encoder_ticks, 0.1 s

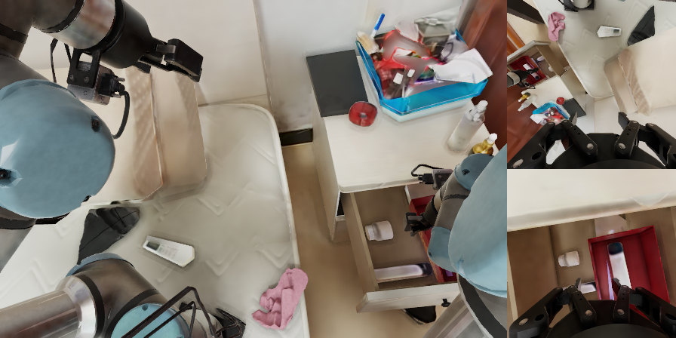R joints 81 -67 136 -160 -90 155, 431 -181 -73, 3 0 -100, 27 -96 1, 68. L joints 73 -126 111 -102 -82 -15, 374 316 414, 47 1 -88, 0 100 1, 87. Camera 66 5 752, 43 31 -85, 35 -92 -16
2970,1281,3593,228,1029,3815,68,2881,619,3311,888,1120,1879,87

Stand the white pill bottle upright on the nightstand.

2995,1275,3611,182,1029,4021,68,2881,619,3311,888,1120,1879,87
